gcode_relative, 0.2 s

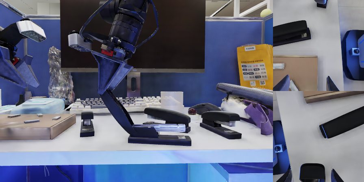R 342 59 108, 3 34 -94, 99 -13 -1, 49. L 348 226 117, 1 -70 -71, -100 -4 2, 45. Camera -32 -5 117, 100 1 -4, 1 -100 0

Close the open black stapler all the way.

T1 G91 G1 X-0.3 Y1.3 Z-0.6 A0.0 B-0.2 C0.0 S37.7
T2 G91 G1 X0.0 Y0.0 Z0.0 A0.0 B0.0 C0.0 S45.5
